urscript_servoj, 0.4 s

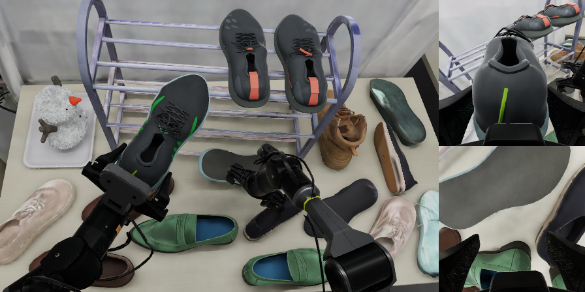R joints 16 95 -61 9 50 42, 313 -169 117, 14 16 -98, -51 -83 -21, 99. L joints -55 65 -59 54 35 -42, 275 79 392, 86 -40 -31, -48 -83 -28, 94. Camera -3 6 1046, 43 -10 -90, -5 -99 9
servoj([0.2714, 1.6591, -1.0653, 0.1616, 0.8771, 0.7390]) # right
rq_move(2) # right
servoj([-0.9533, 1.1336, -1.0343, 0.9490, 0.6148, -0.7243]) # left
rq_move(16) # left

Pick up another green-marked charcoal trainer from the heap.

servoj([0.3404, 1.6905, -1.1161, 0.0588, 0.9285, 0.5073]) # right
rq_move(0) # right
servoj([-0.9522, 1.1457, -1.0470, 0.9498, 0.6128, -0.7231]) # left
rq_move(121) # left
